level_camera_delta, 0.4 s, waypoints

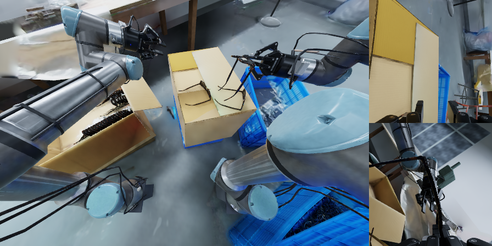R 232 281 420, -95 -2 30, 18 -83 52, 6. L -107 321 552, 79 48 38, 46 -87 15, 35. Camera 1108, 0 89 45, 100 0 0

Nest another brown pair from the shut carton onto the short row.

R501500499500500500494 L650450410491519475499
